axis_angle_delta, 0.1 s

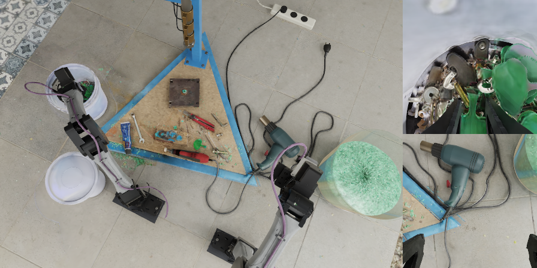R 317 -261 305, 48 -4 -88, -9 -100 0, 89. L 270 718 66, 2 47 -88, 100 0 3, 21. Camera 77 -31 1291, 23 11 -97, 44 -90 0

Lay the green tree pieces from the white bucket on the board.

right gripper: 9.0
left position: -0.3 -0.1 -1.3; rotation: -0.38 0.93 0.01 2.1; gripper: 2.0
